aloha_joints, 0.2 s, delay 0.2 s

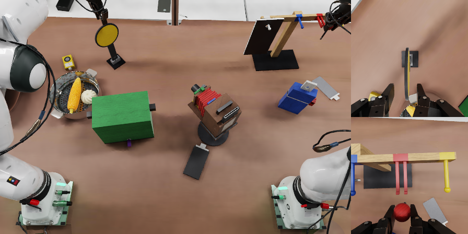R joints -4 9 -10 -102 5 121 -20, 642 -660 328, 19 1 -98, 9 -100 0, 28. L joints -25 31 11 -70 -6 101 34, 687 329 306, 0 0 -100, -74 -67 0, 40. Camera -151 -7 1105, 42 0 -91, 2 -100 1
[-0.429, 0.549, 0.190, -1.220, -0.098, 1.766, 0.594, 0.44, -0.071, 0.159, -0.167, -1.782, 0.094, 2.111, -0.351, 0.31]

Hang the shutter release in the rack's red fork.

[-0.429, 0.549, 0.190, -1.220, -0.098, 1.766, 0.594, 0.44, -0.067, 0.189, -0.165, -1.747, 0.103, 2.119, -0.347, 0.00]
